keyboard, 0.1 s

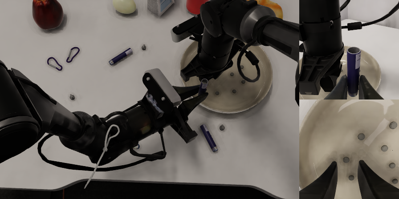R 114 675 360, 1 100 -1, 86 0 52, 23. L 81 609 285, 82 24 52, 54 0 -84, 11. Camera 715, -2 91 41, 100 2 0

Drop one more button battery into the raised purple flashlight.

L> x11
